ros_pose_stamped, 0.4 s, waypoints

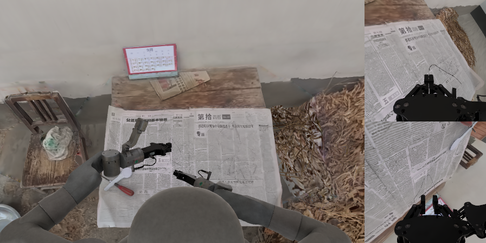R 362 34 113, 48 59 -65, -4 75 66, 15. L 457 77 175, 48 -73 -48, -50 -68 54, 1. Camera 19 -3 1293, 44 2 -90, 3 -100 -1
right_pose: {position: {x: 0.3618, y: 0.0339, z: 0.1129}, orientation: {x: 0.069, y: 0.904, z: 0.347, w: 0.239}}
right_gripper: {position: 0.0148}
left_pose: {position: {x: 0.4565, y: 0.0765, z: 0.1747}, orientation: {x: 0.849, y: -0.142, z: 0.343, w: 0.375}}
left_gripper: {position: 0.0007}

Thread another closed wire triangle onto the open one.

right_pose: {position: {x: 0.3584, y: 0.0256, z: 0.1148}, orientation: {x: 0.051, y: 0.913, z: 0.327, w: 0.239}}
right_gripper: {position: 0.0146}
left_gripper: {position: 0.0000}
